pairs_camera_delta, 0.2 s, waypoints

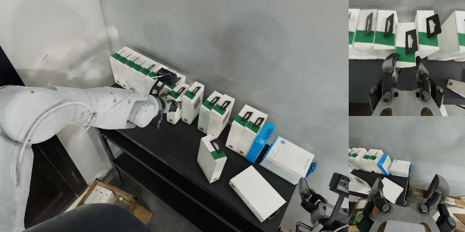R 381 181 575, 43 -49 76, 89 36 -27, 120. L -2 -58 915, 47 -16 87, 82 44 -37, 37. Camera 812, 0 -62 -78

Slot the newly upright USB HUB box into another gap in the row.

L: rotation rx=+0.3 ry=+0.2 rz=-0.2 grip=+16
